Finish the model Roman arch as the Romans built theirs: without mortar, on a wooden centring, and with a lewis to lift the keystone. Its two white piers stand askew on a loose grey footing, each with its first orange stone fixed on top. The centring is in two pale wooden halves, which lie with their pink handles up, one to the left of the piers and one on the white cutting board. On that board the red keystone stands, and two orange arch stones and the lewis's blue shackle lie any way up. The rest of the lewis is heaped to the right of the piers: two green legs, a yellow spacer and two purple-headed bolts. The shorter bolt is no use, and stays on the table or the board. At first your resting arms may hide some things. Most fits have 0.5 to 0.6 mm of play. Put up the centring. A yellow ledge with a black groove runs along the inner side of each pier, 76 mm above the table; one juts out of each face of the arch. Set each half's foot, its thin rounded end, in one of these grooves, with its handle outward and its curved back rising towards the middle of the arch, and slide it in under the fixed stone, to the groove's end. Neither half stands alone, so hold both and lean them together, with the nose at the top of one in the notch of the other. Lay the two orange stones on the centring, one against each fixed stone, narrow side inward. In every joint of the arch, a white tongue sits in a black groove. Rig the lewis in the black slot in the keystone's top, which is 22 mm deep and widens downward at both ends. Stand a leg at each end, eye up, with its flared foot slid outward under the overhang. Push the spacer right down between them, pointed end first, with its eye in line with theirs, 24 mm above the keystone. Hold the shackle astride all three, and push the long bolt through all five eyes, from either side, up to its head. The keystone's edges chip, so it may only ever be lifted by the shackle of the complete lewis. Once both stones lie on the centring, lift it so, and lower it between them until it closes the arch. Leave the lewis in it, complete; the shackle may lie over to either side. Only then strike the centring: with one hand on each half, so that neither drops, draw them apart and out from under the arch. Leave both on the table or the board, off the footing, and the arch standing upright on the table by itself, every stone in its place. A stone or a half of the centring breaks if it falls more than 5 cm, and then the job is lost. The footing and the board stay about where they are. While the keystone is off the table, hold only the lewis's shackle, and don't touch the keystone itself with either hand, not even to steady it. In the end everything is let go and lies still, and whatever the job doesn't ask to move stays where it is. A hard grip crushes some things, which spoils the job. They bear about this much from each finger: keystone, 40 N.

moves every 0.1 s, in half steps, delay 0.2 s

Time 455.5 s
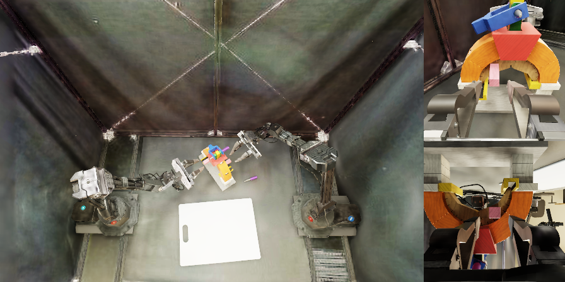C563 R526781372423535446557499418037 L488781364578534553557499417034

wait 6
R485506490 L513508511
R470512479 L527514522
R473512482 L522510520
R470514479 L522506518
R475516483 L522508518
R473518482 L524508519
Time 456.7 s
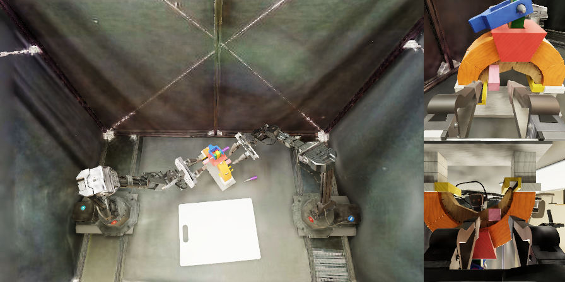C563 R522782370423535446557500418037 L492783367578534553556499417034

R477518484 L517506515
R480516486 L514502512
R484518488 L513500509
R484516488 L513502511
